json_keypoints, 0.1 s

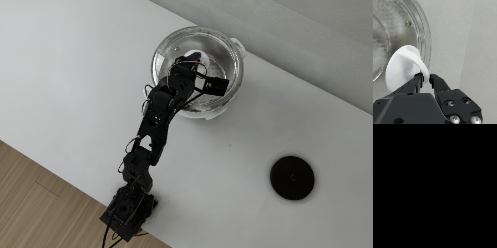R 333 61 255, 90 13 -42, 40 14 90, 6. Camera 65 -112 891, 19 15 -97, 61 -79 0
{"arm": {"points": [225.1, 45.0, 305.6, 327.6, 58.7, 243.4, 338.0, 62.4, 266.8]}}

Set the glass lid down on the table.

{"arm": {"points": [219.3, 42.7, 325.1, 323.5, 56.9, 266.3, 331.4, 59.8, 284.5]}}
